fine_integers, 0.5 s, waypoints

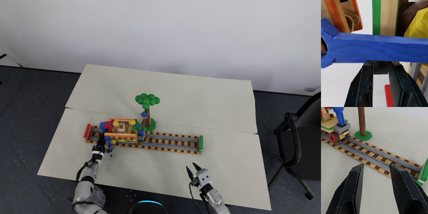R 268 -153 165, 80 53 -27, 55 -83 0, 30. L 410 297 73, 100 -6 0, 0 -1 -100, 16. Camera 49 -21 1073, 49 3 -87, 9 -100 1
26778,-15268,16523,-21600,-6494,-16457,2974,40968,29703,7340,-11845,12479,-12572,1586

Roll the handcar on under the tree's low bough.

26756,-15255,16479,-21585,-6429,-16400,2954,40839,32256,7145,-12139,12187,-12159,1394
